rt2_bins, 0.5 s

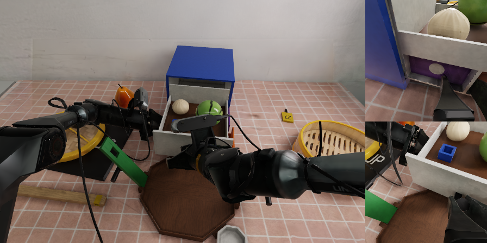R 367 6 93, 73 22 -65, 29 -96 0, 17. L 518 77 37, 13 -92 -36, -99 -15 1, 33. Camera 15 33 510, 74 -1 -67, -1 -100 1

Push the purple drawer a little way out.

0 128 128 128 128 128 128 249 128 127 128 128 128 128 169
